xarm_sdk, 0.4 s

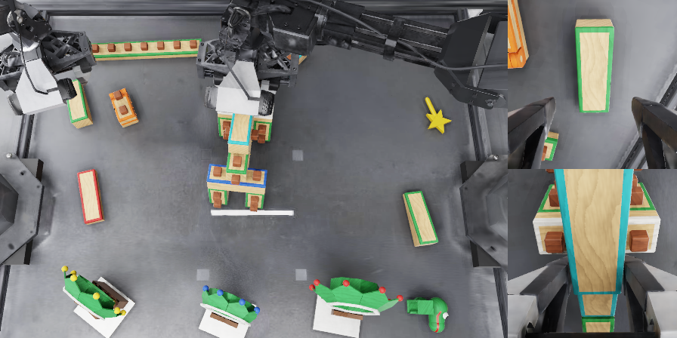R 182 11 109, -11 1 -99, 10 100 0, 31. L 212 332 79, -1 1 -100, -34 94 2, 56. Camera -156 -1 806, 29 0 -96, 0 -100 0
right.set_servo_cartesian([182.4, 10.7, 109.4, 179.8, -6.6, 174.5])
right.set_gripper_position(467)
left.set_servo_cartesian([211.6, 331.5, 79.3, 179.1, -0.4, -160.3])
left.set_gripper_position(843)

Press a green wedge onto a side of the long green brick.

right.set_servo_cartesian([181.6, 11.5, 107.4, 179.8, -6.6, 174.8])
right.set_gripper_position(0)
left.set_servo_cartesian([212.0, 331.5, 57.9, 179.3, -0.1, -160.2])
left.set_gripper_position(850)
